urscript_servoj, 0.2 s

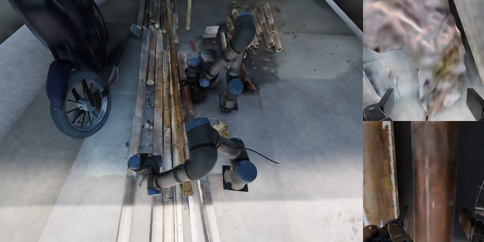R joints -92 -98 -143 -20 92 76, 388 -462 109, 16 3 -99, -97 -20 -16, 66. L joints -77 -131 -99 -40 90 116, 643 344 33, 0 0 -100, -97 24 0, 88. Camera 355 541 1191, 4 -50 -86, -100 -9 0
servoj([-1.6013, -1.7149, -2.4882, -0.3524, 1.6082, 1.3294]) # right
rq_move(64) # right
servoj([-1.3451, -2.2780, -1.7361, -0.6928, 1.5695, 2.0219]) # left
rq_move(0) # left

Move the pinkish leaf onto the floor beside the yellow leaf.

rq_move(62) # right
servoj([-1.3444, -2.2869, -1.7363, -0.6848, 1.5681, 2.0217]) # left
